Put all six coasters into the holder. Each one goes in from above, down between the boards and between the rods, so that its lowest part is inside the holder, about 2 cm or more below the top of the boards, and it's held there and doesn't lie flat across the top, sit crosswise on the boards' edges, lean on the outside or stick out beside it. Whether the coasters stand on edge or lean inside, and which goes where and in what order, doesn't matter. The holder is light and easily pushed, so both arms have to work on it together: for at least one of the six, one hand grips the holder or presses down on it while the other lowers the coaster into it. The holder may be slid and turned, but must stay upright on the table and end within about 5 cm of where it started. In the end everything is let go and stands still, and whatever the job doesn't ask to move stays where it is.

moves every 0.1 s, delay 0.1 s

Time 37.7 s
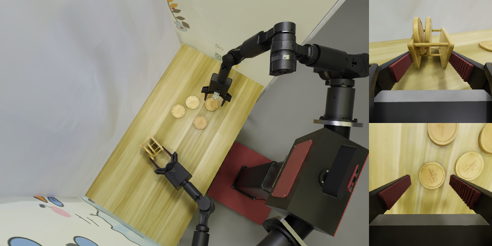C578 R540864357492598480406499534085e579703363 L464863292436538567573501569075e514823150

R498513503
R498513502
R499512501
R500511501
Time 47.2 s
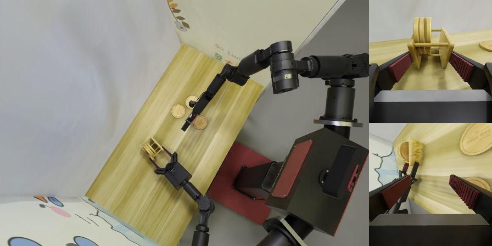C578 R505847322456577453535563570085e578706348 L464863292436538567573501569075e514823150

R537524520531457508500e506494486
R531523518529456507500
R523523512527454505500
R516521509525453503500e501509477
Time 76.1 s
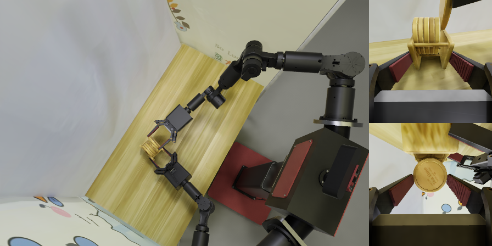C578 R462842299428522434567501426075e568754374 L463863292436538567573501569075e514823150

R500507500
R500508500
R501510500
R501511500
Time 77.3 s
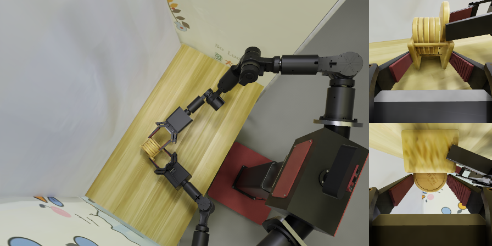C578 R462851299428522435567501426075e568762373 L463863292436538567573501569075e514823150

hold
R500501499500500500514
R500500500500500500512
R500499500500500500510
R500498500
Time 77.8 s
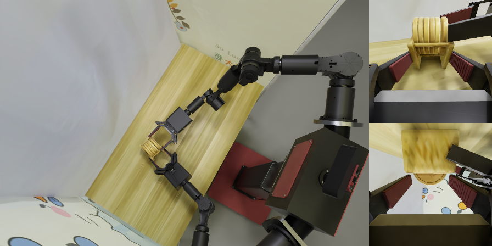C578 R462851299428522434567501426083e568762373 L463863292436538567573501569075e514823150

R503490503501500498500
R506482506502500497500
R510470511504500496500
R514463515505500494500
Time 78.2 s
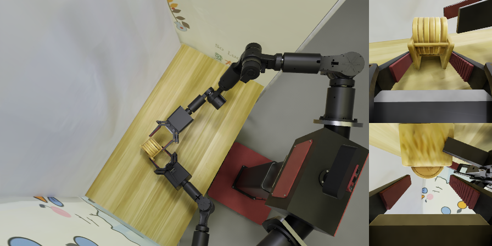C578 R464846299429526434568500427085e568754374 L463863292436538567573501569075e514823150

R510467513505501495500
R507476509505500496500
R504488504502500497500
R501495502
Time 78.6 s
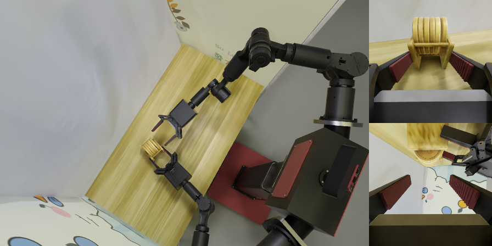C578 R468835303431535437568500426085e570735377 L463863292436538567573501569075e514823150

hold
hold
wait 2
L500499500500500500514
L500500500500500500511
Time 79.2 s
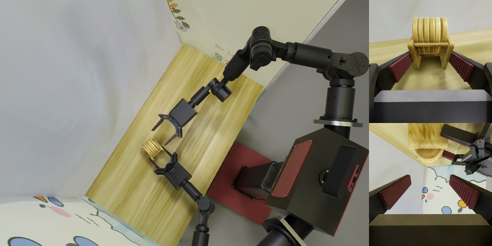C578 R468834304431535437568500426085e570734377 L463863292436538567573501569075e514823150

L500500500500500500510
hold
L506496494
L511493488
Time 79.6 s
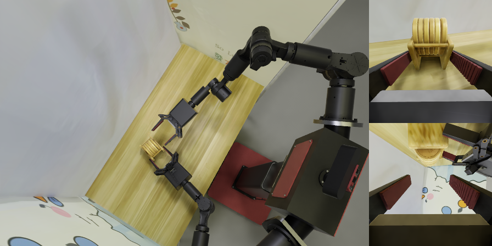C578 R468834304431535437568500426085e570734377 L464862292436537568573501568084e514823149

L513485485
L513477485
L509477490
L504481495
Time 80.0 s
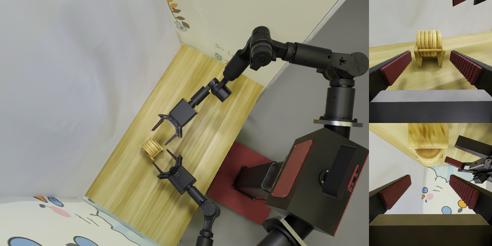C578 R468834304431535437568500426085e570734377 L469855287436537568573501568084e515822145

L501490498
L500497499
hold
hold
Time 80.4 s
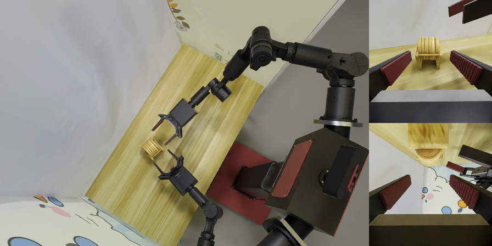C578 R468834304431535437568500426085e570734377 L470850286437537568573500568084e515822144

hold
hold
hold
hold
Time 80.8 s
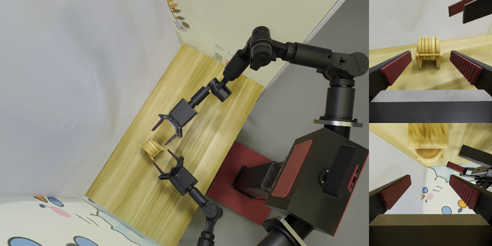C578 R468834304431535437568500426085e570734377 L470850286437537568573500568084e515822144

hold
hold
hold
hold
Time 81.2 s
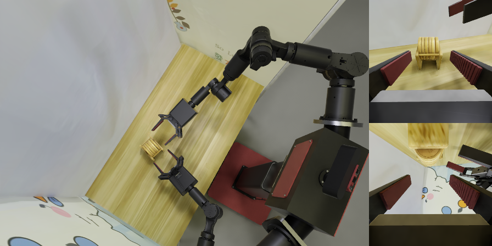C578 R468834304431535437568500426085e570734377 L470850286437537568573500568084e515822144

hold
hold
hold
hold
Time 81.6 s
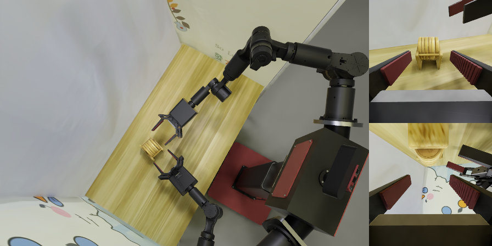C578 R468834304431535437568500426085e570734377 L470850286437537568573500568084e515822144

done
